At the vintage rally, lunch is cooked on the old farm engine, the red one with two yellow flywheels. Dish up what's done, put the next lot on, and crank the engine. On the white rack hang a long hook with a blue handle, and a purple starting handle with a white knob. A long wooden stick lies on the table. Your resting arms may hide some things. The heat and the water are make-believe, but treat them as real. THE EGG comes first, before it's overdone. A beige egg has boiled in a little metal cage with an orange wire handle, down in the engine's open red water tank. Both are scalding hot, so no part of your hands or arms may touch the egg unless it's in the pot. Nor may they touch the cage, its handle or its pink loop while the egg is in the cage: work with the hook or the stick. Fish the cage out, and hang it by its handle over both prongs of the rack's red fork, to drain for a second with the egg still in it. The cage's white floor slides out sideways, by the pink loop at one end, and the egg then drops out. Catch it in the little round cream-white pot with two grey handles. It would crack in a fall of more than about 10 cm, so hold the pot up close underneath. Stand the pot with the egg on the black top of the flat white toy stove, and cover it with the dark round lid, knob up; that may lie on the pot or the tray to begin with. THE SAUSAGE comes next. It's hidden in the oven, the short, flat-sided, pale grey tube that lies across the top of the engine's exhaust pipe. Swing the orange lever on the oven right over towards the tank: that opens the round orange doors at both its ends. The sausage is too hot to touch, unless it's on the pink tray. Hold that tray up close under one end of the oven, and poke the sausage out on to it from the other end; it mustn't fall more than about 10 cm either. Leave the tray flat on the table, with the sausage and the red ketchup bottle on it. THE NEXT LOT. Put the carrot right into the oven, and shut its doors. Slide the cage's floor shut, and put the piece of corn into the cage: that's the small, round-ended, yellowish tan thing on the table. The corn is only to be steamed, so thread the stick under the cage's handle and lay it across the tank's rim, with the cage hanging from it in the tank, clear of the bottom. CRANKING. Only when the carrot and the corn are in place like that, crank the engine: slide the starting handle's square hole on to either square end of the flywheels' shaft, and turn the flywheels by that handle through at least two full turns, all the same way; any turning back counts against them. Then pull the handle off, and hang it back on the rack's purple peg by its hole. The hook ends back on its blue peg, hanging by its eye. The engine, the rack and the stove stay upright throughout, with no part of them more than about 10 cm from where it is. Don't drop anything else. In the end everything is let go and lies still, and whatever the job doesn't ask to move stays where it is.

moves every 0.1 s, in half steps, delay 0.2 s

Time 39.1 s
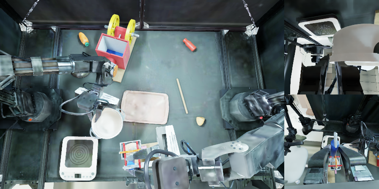C577 R491609235412547490488499599015 L459675263473557422595502469007

R529496492 L555540476502520499494
R536498494 L550536467503518497494
R546496496 L554522459504518499494
R551500500 L559510452506516501494
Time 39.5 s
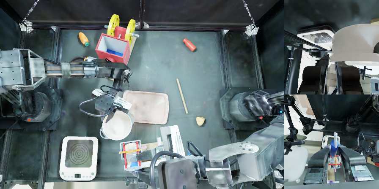C577 R494606235412547490488498599015 L467683262463556426590505457007

R544504497 L550500454504512499494
R530526496 L537492454502510499494
R519546498 L530484455502506499494
R509566495 L525478451
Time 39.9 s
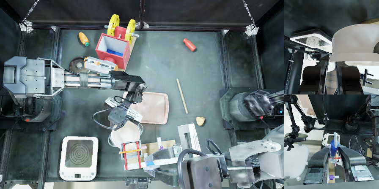C577 R502606236412547490488498599015 L475687255455558432586508450007

R501576494 L522474448
R496580493 L515478465
R496576493 L510482484
R496554495 L508486494
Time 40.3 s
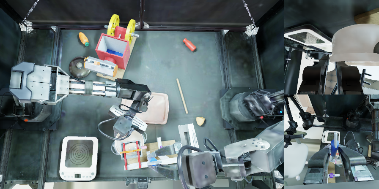C577 R504616236412547490488499599015 L479685247453558433585509448007

R496544495 L507488496
R495540497 L506488498
R496538495 L506488498
R496536495 L506488498
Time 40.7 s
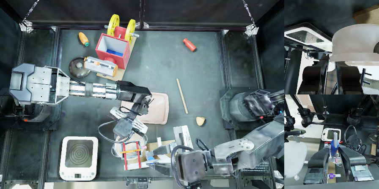C577 R504625235413547489487499599015 L479685246453558433585509448007

R496524498 L506490501
R494520499 L502492499
R493524498 L500494500
R492526496 L502494499
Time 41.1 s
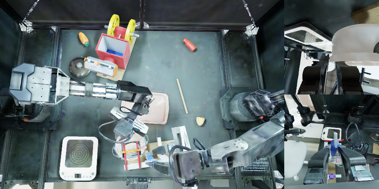C577 R504629235412547489487499599015 L480684246454558433585508448007

R490526498 L500494500
R492532499
R492530499
R492524499
